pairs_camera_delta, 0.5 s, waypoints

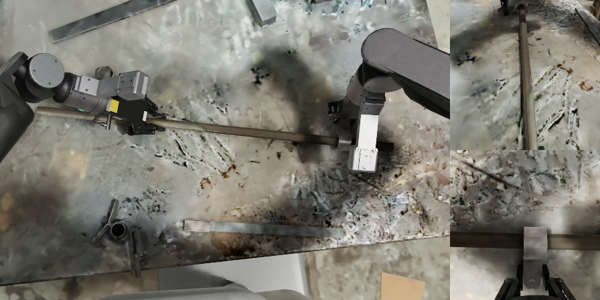R 251 -65 888, 4 24 97, -99 -10 7, 25. L -140 -59 904, 69 25 68, -12 97 -23, 20. Camera 873, -4 -24 -97

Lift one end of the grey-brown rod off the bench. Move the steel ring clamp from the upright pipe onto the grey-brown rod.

R: position x=+0 y=-1 z=-1 grip=+14 | L: position x=+0 y=+2 z=+3 rotation rx=-0.2 ry=-0.3 rz=+0.0 grip=+20
